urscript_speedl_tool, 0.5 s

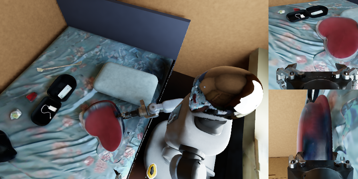R -137 1136 388, -95 27 -15, 26 96 11, 69. L -167 1027 5, -47 64 61, 79 0 62, 103. Camera 1266, 0 87 49, 100 0 0

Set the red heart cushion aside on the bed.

speedl(in_tool([-0.057, 0.081, 0.064, 0.00, -0.01, 0.01]), a=5) # right
rq_move(184) # right
speedl(in_tool([0.000, 0.000, 0.000, 0.00, 0.00, 0.00]), a=5) # left
rq_move(0) # left
